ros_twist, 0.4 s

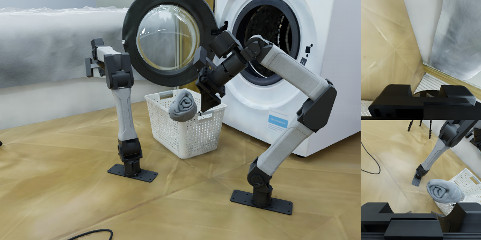R 12 -38 319, 1 73 -68, 92 25 29, 50. L 409 528 310, 83 20 -51, 44 32 84, 17. Camera -857 -304 629, 86 35 -37, 37 -93 -1

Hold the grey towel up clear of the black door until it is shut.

right_twist: {linear: {x: -0.003, y: 0.024, z: -0.008}, angular: {x: 0.00, y: 0.48, z: -1.04}}
right_gripper: {position: 0.069}
left_twist: {linear: {x: -0.085, y: -0.181, z: -0.044}, angular: {x: 0.22, y: 0.59, z: -0.26}}
left_gripper: {position: 0.033}
